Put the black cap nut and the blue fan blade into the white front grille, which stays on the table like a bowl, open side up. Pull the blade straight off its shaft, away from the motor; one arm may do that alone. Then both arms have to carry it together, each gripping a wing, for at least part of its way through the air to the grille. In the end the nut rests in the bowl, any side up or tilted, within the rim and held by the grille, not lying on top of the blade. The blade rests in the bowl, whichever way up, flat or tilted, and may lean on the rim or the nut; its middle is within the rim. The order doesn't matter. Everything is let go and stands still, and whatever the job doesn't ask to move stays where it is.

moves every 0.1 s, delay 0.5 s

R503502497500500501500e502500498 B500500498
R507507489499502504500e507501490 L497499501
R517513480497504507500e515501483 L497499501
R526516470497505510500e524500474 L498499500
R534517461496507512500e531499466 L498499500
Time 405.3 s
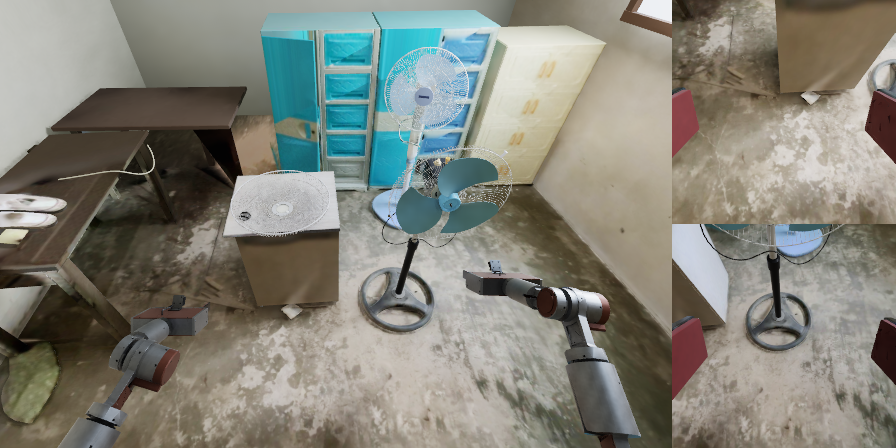C544 R603694393498568573600503499085e609655256 L392706375498567574600502501084e388658237 E500545

R541517455495508514500e536495461 L498500501
R545512451496509515500e540491457
R547505448496509516500e543486453
R546498447496509516500e544480452
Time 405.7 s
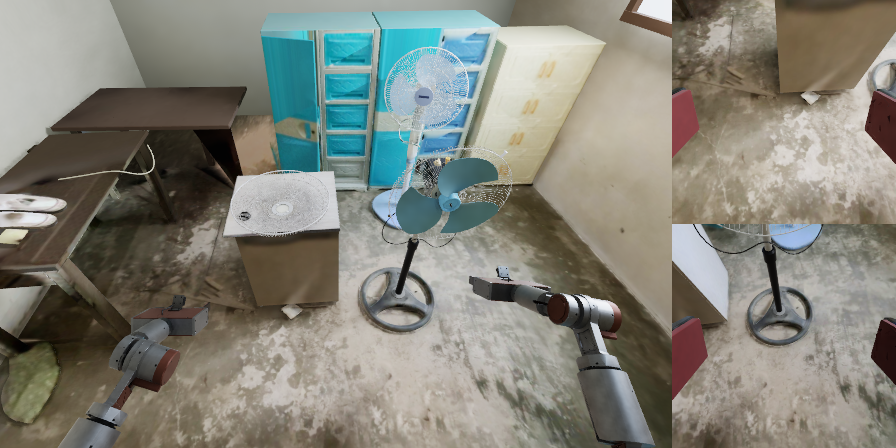C544 R608698388496570571599510495085e614655252 L392706375498567574600502501084e388658237 E500545

R545490449497510516500e545475453
R541482452497509515500e544470455
R537476456497508515500e542466460
R531471462498507514500e539464465
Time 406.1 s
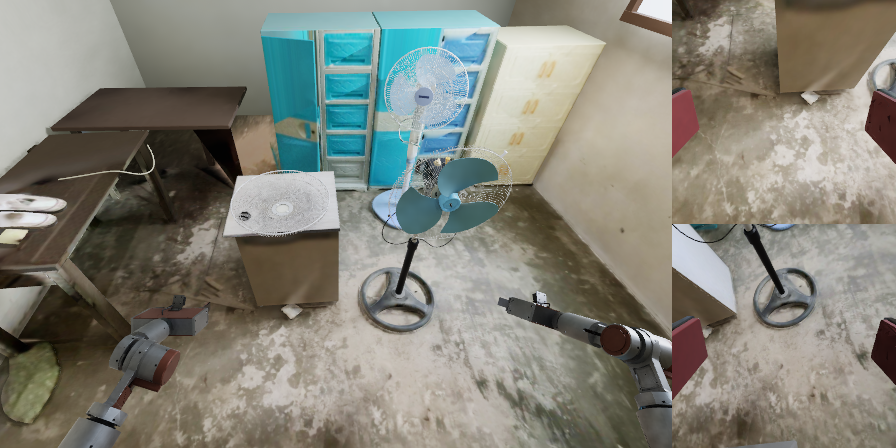C544 R626703370490573568593531481085e629652236 L392706375498568574600502501084e388658237 E500545

R525469467498505513500e535463470
R519469473498504512500e531464476
R513470479498504511500e526467482
R508475484498502509500e520473487
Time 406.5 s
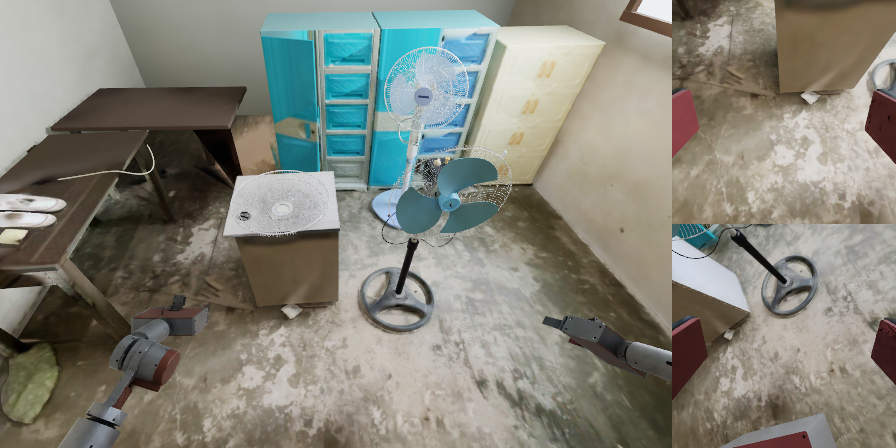C544 R644697350482572567580550467085e648641218 L392706375498568574600502501084e388658237 E500545

R505482489499501506500e514480491
R501489494499501504500e508488494
R498496497e503495497
R498500498
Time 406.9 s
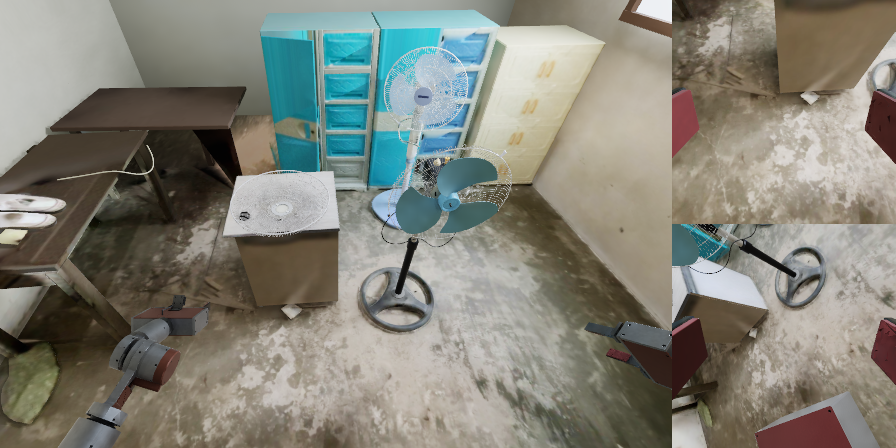C544 R655684338474570567566563459085e662627207 L392706375498568574600502501084e388658237 E500545

R498501498
R498500499
R497500499
R497500498
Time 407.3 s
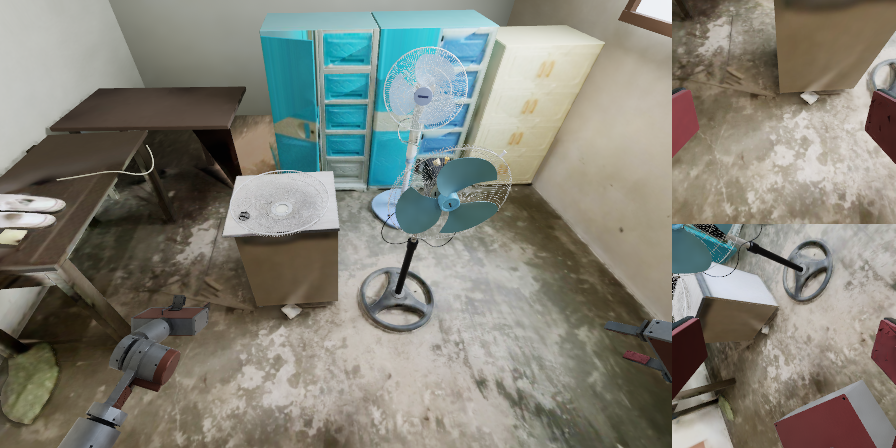C544 R657677335470569566560568457085e667619204 L392706375498568574600502501084e388658237 E500545

hold
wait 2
B505502499
B509504498
B514506498
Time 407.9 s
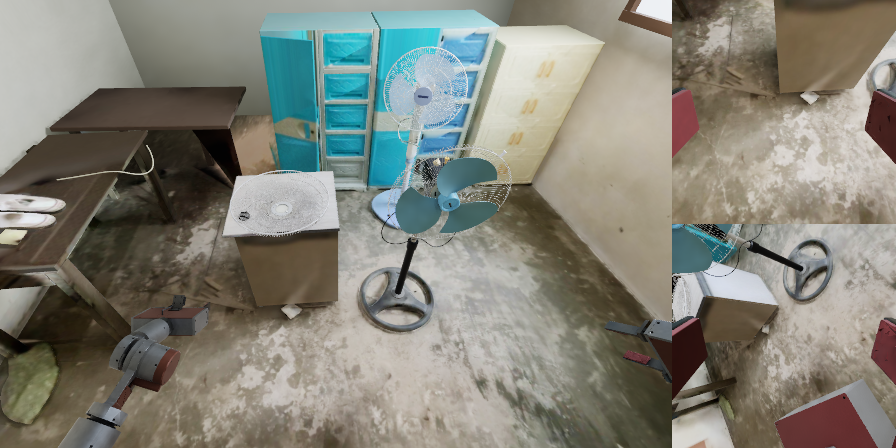C544 R657677335470569566559568456085e667618204 L392706375498568574600502501084e388658237 E500545

B517507498
B519508497
B519508497
B519508497
B519508497
B519508497
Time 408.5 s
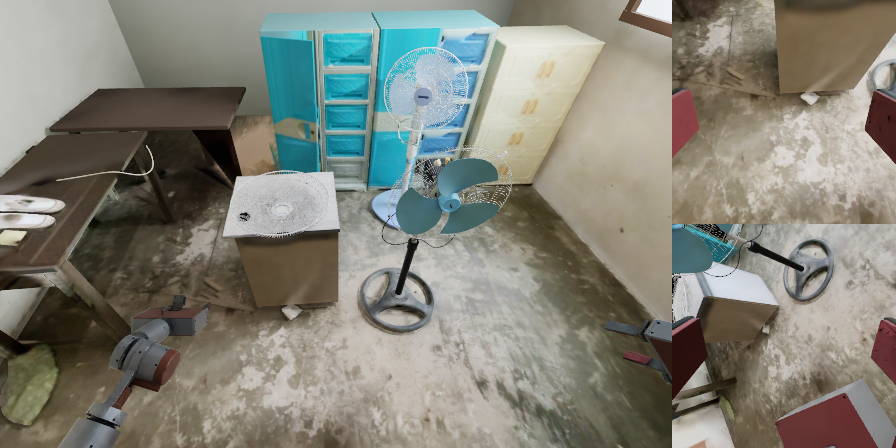C545 R658675334470569566559568457085e669617203 L394705375498568574600502501084e389656237 E500545

B519508497
B519508497
B519508497
B519508497
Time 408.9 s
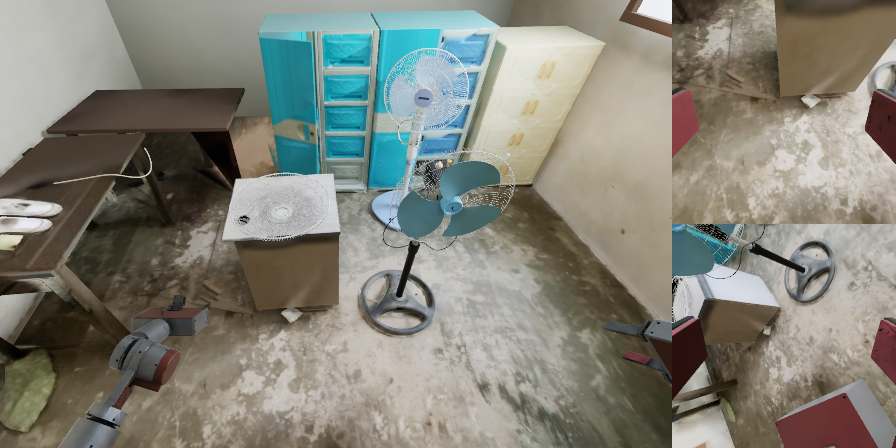C545 R661679337470569566560568457085e672620206 L397708377498568574600502501084e392660239 E500545

B519508497
B519508497
B519508496
B519508496
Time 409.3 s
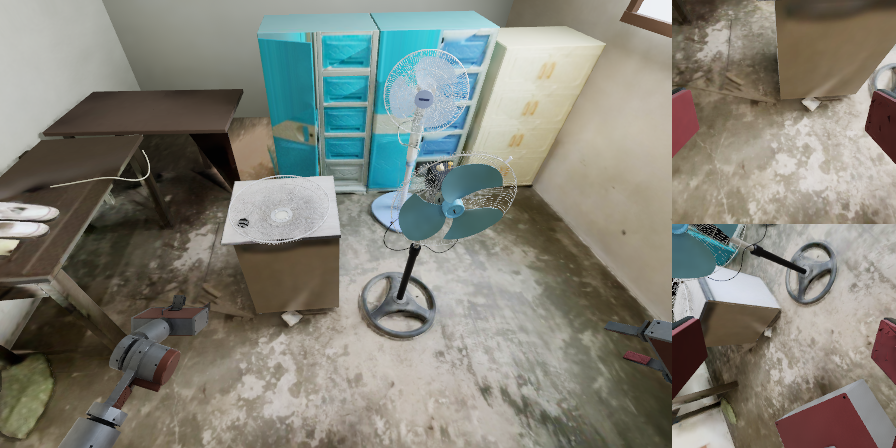C545 R659677335470569566559568457085e670619204 L395706375498568574600502501084e390658237 E500545

B519508497
B519508497
B519508497
B519508497
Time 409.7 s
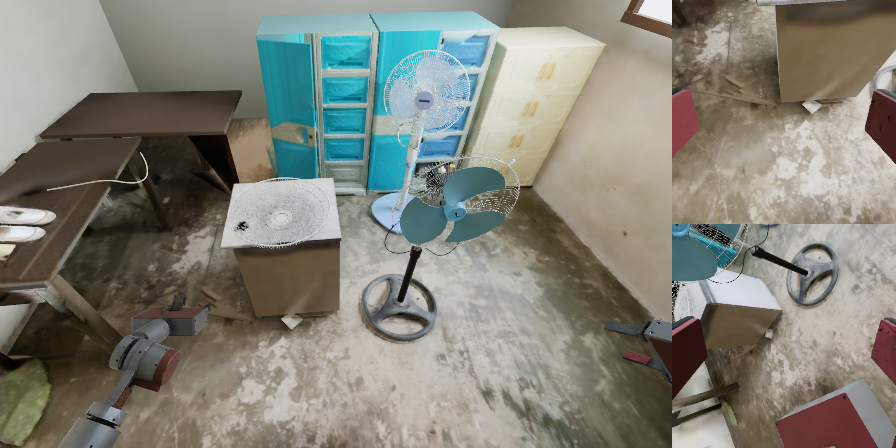C544 R662677336470569566560568457085e674618205 L398706375498568574600502501084e394658237 E500545

B520508497
B520508497
B519508497
B519508496
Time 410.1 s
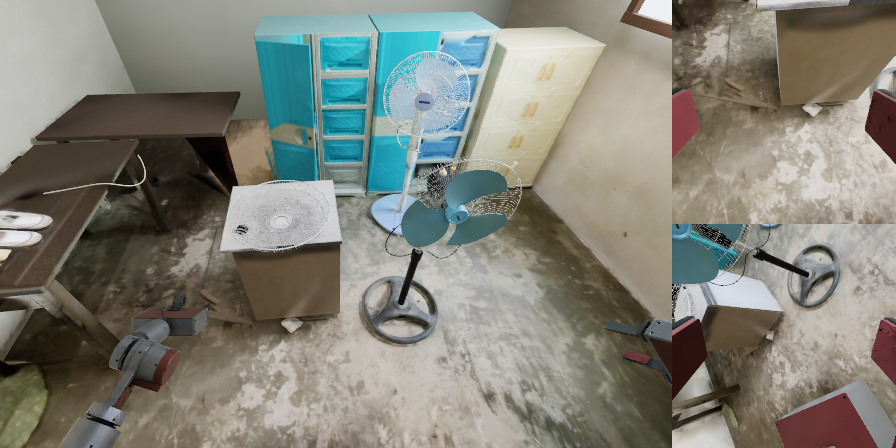C545 R655674334470569566560568457085e666616203 L390703374498568574600502501084e386655236 E500545

B519508496
B519508497
B519508497
B519508497
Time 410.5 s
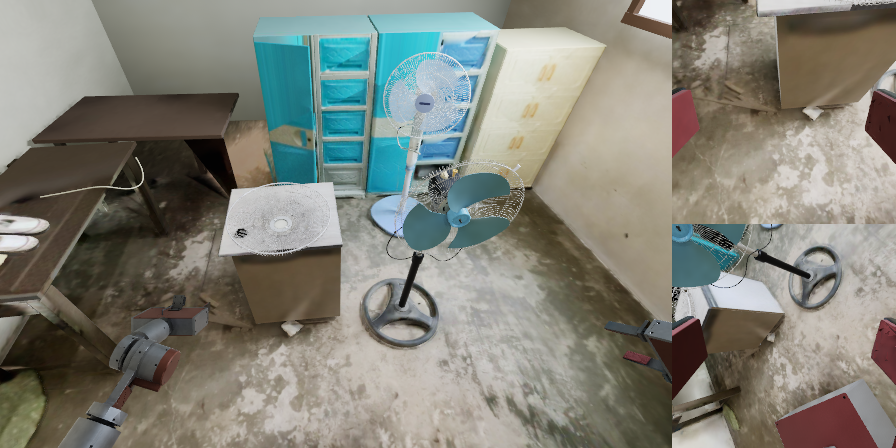C544 R661677336470569566560568457085e672619205 L396706375498568574600502501084e392658236 E500545

B519508497
B519508497
B519508497
B519508496
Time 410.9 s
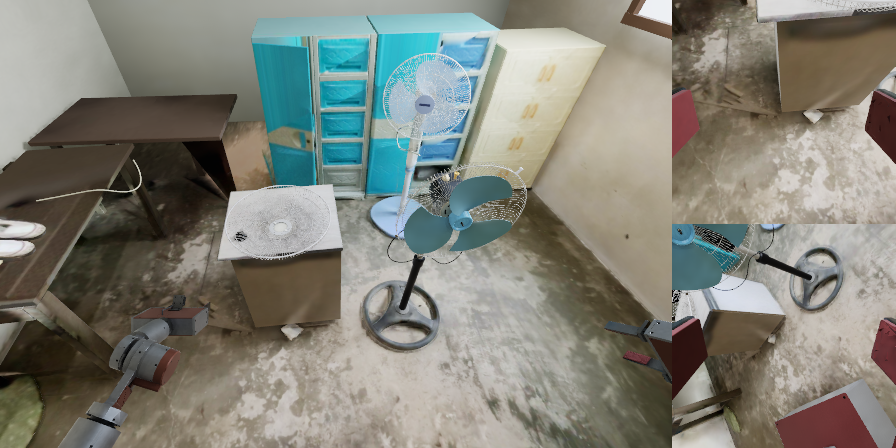C544 R655675339470569566559568456085e665616208 L391704380499568574600502500084e385656242 E500545

B519508496
B519508497
B519508497
B519508497
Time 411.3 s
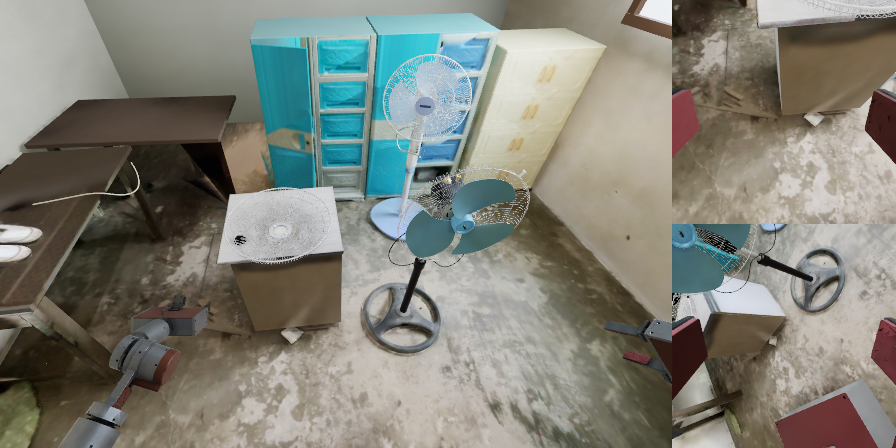C545 R660676334470569566559568456085e670618203 L395705376499568574600502500084e390657238 E500545

B519508497
B519508497
B519509497
B519509497
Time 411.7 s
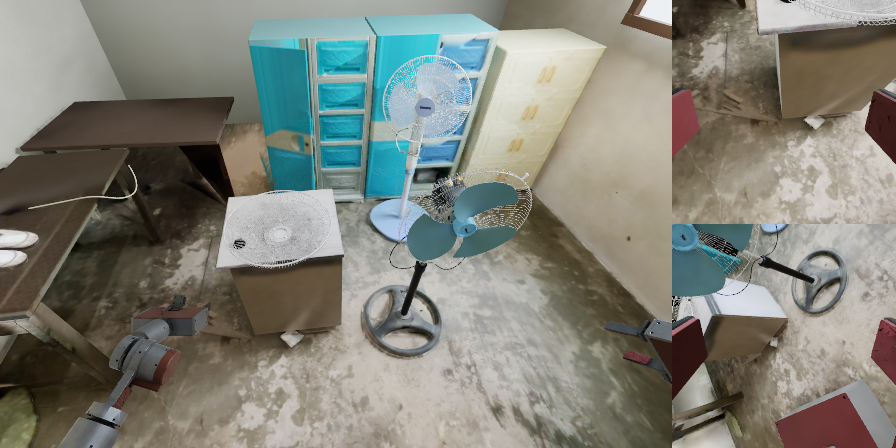C544 R659676333470569566560568457085e670617202 L394705372498568574600502501084e390657234 E500545

B519508496
B519508496
B519508497
B519508497
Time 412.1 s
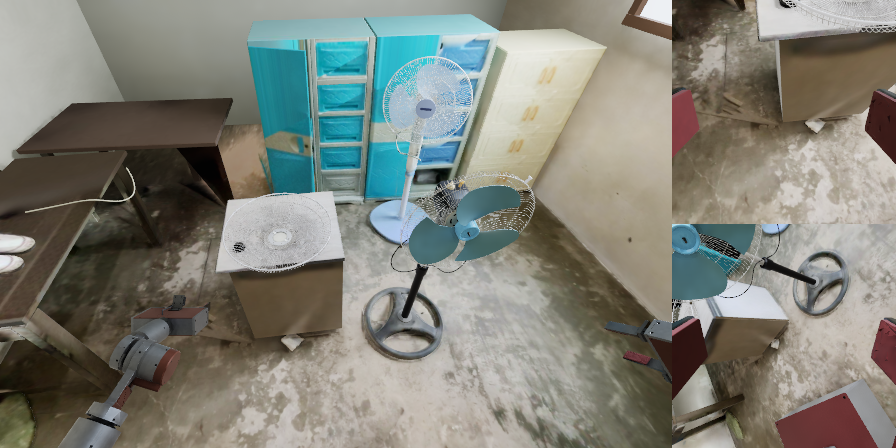C545 R659679335470569566560568457085e671620204 L395708374498568574600502501084e391660236 E500545

B519508497
B519508497
B519508497
B519508497
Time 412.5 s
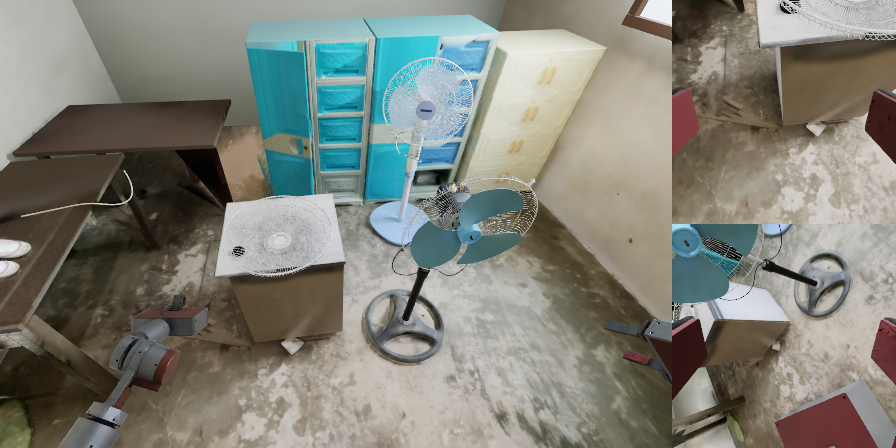C545 R657677332470569566560568457085e669619201 L393706372498568574600502501084e389658234 E500545

B519508497
B519508497
B519508496
B519508496
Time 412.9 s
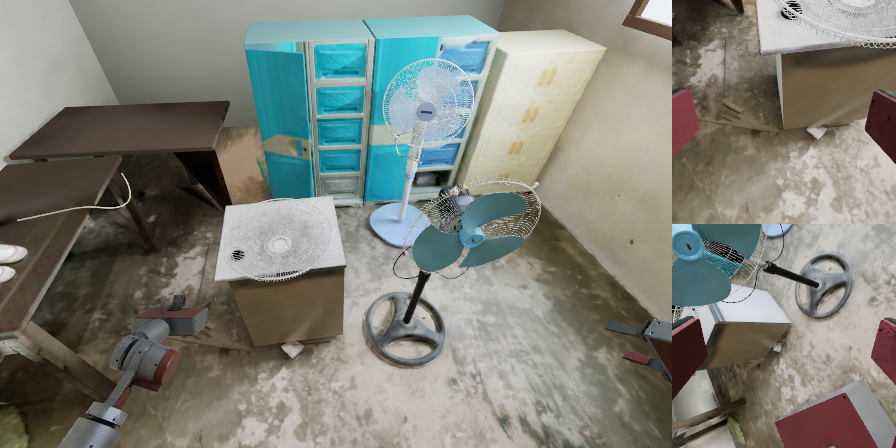C545 R662680337470569566559568456085e672622206 L398709379499568574600502500084e392661241 E500545

B519509497
B519509497
B519509497
B520508497
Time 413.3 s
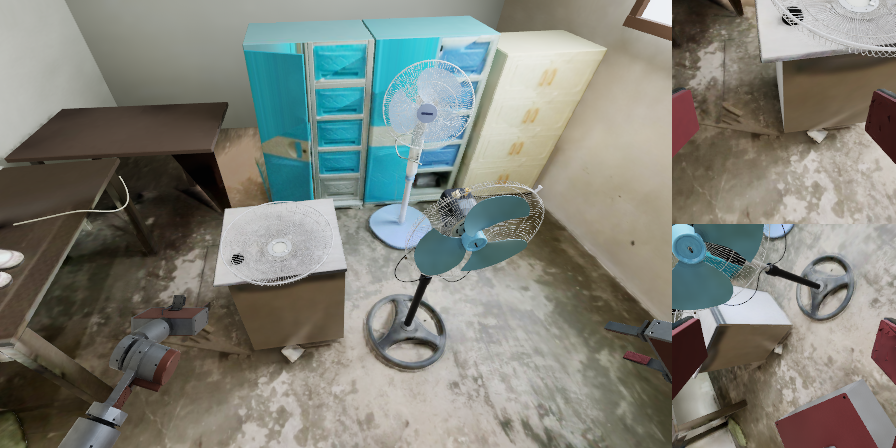C545 R662681337469569566560568458085e676622206 L397710372497568574600502503084e395662234 E500545

B520508497
B519508497
B519508496
B519508497
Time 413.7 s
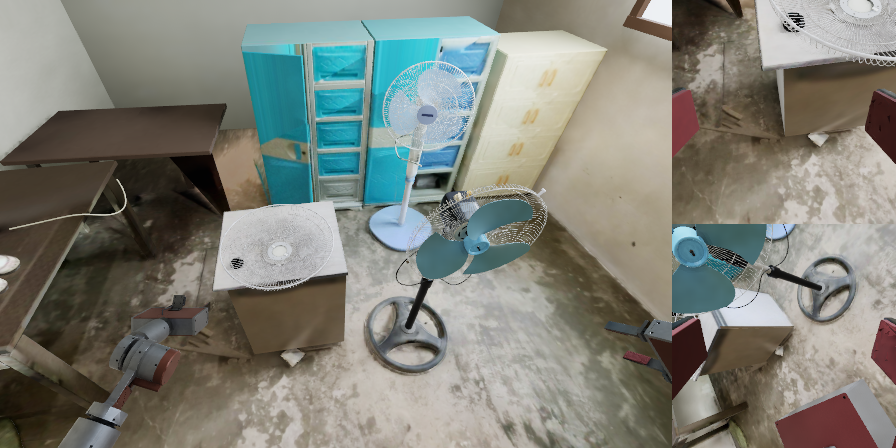C544 R657676332471569566559568456085e667618201 L393705375499568574600502500084e387657237 E500545

B519508497
B519508497
B519508497
B519508497
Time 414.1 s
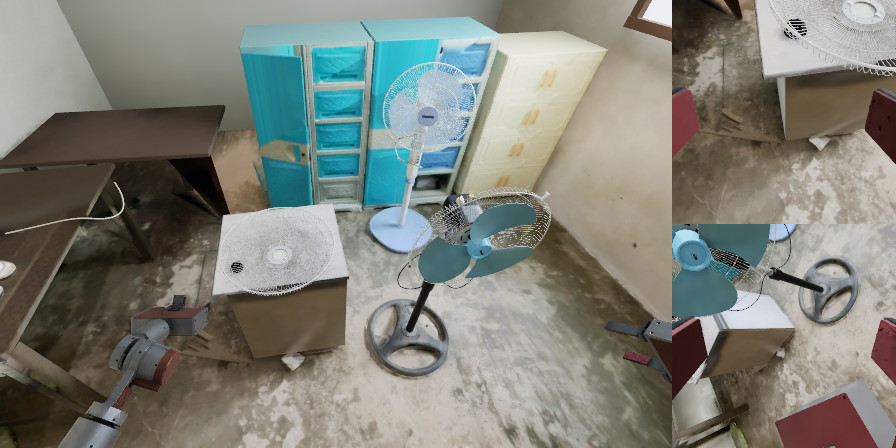C545 R663675336470569566560568457085e675617205 L399704375498568574600502501084e395656237 E500545

B519508496
B519508496
B519508497
B519508497
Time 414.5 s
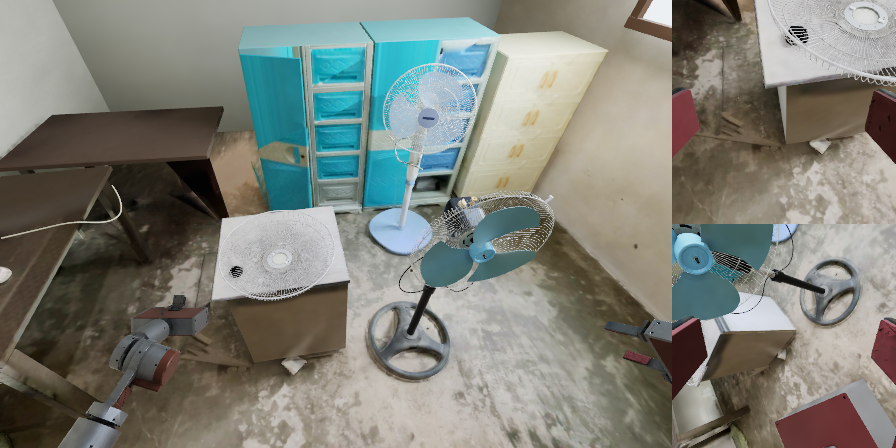C545 R661674332470569566560568457085e672616201 L397704372498568574600502501084e392655234 E500545

B519508497
B519508497
B519509497
B519509497
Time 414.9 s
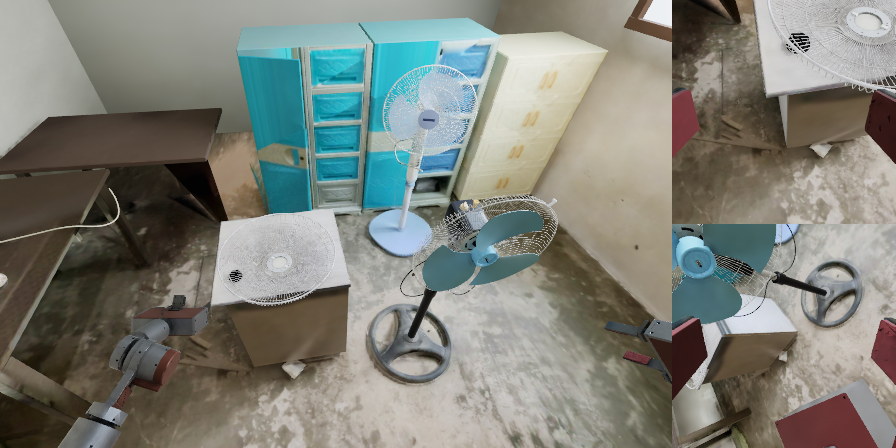C544 R655679336470569566559568456085e665621205 L390708377498568574600502500084e385660239 E500545

B519509497
B519508496
B519508496
B519508497
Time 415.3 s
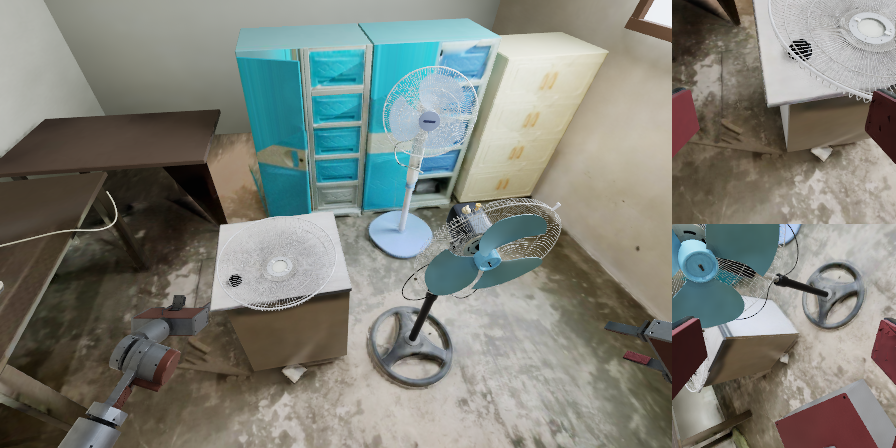C544 R654674332470569566559568456085e664616201 L390703374499568574600502500084e385655236 E500545

B519508497
B519508497
B519508497
B519508497
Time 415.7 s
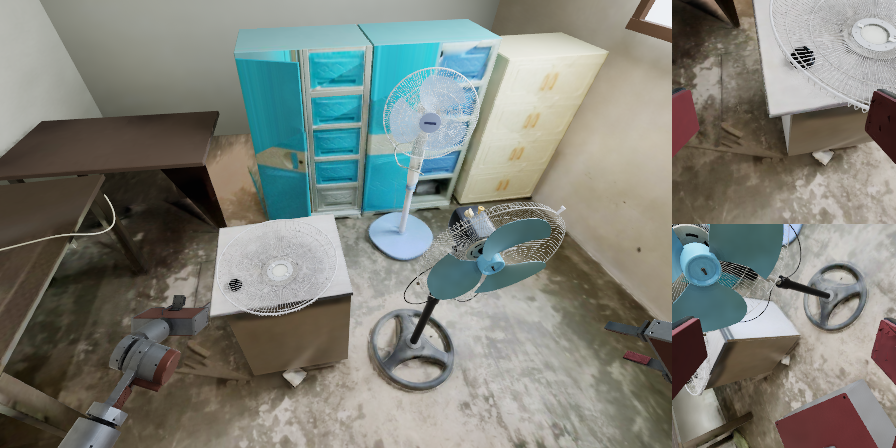C545 R660674335470569566559568457085e671616204 L396704375498568574600502501084e391655237 E500545

B519508497
B519508497
B519508496
B519508496
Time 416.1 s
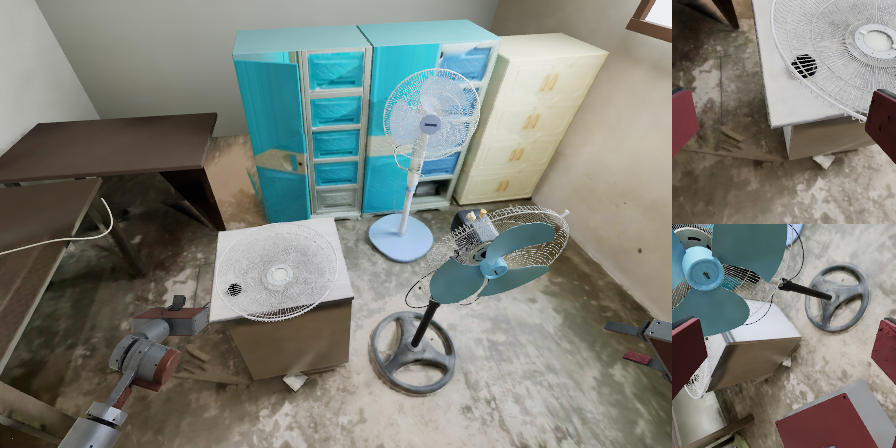C545 R657674330470569566559568456085e667616199 L393703372499568574600502500084e388655234 E500545

B519509497
B519509497
B519509497
B519508497
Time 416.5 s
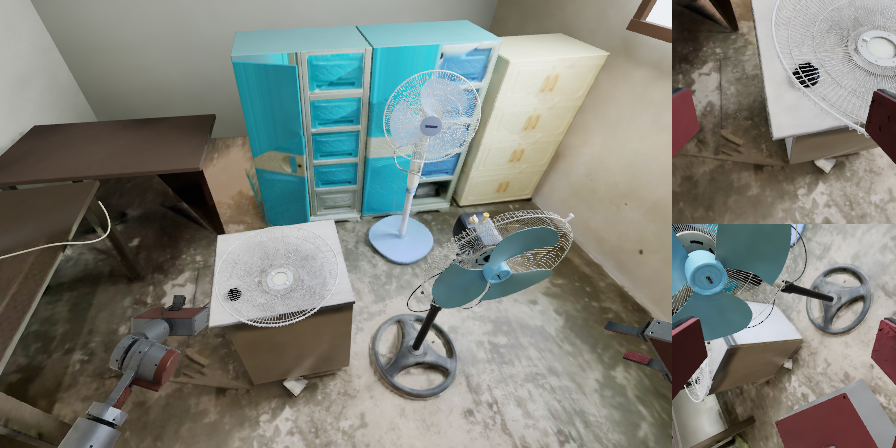C545 R661677334470569566560568457085e673618203 L396706372498568574600502501084e392658234 E500545

B519508497
B519508497
B519508497
B519508496
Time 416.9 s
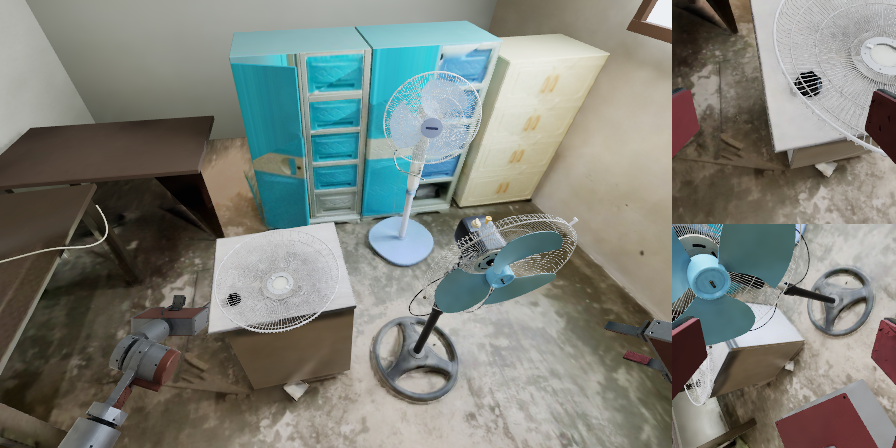C545 R660674333470569566560568457085e671616202 L396703373498568574600502501084e391655235 E500545

B519508496
B519508497
B519508497
B519508497
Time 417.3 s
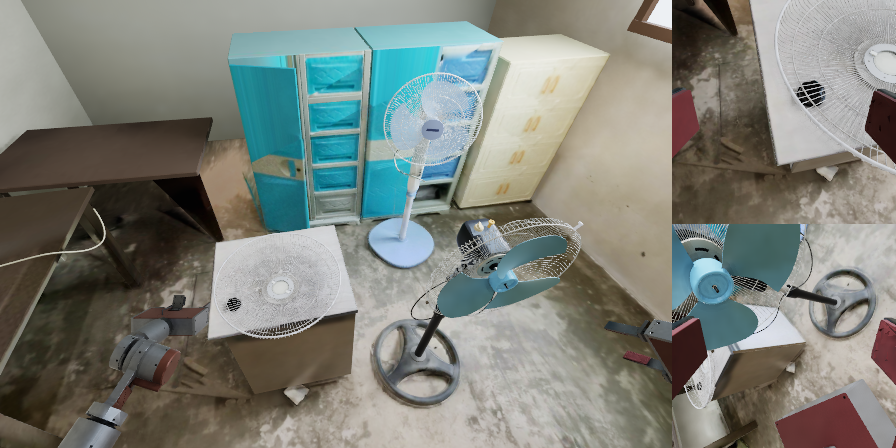C545 R659677334470569566560568457085e671618204 L395706373498568574600502501084e391658235 E500545

B519509497
B519509497
B519509497
B519508496
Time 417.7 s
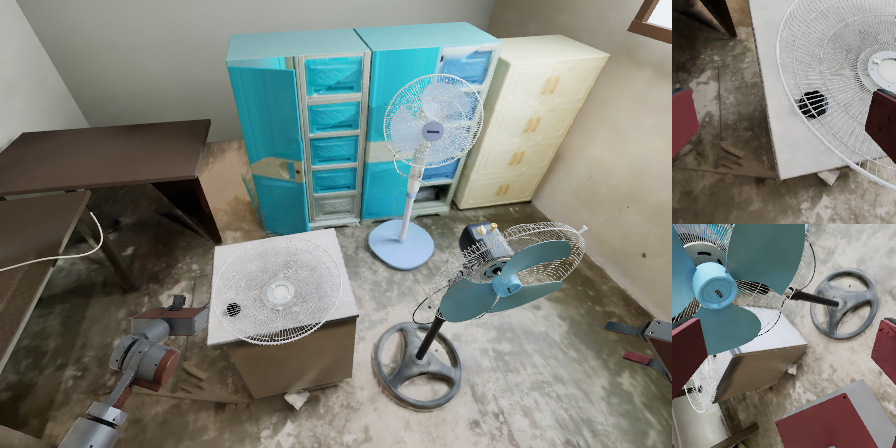C544 R658675334470569566559568456085e668616203 L394704375499568574600502500084e388656237 E500545

B519508497
B519508497
B519508497
B519508497
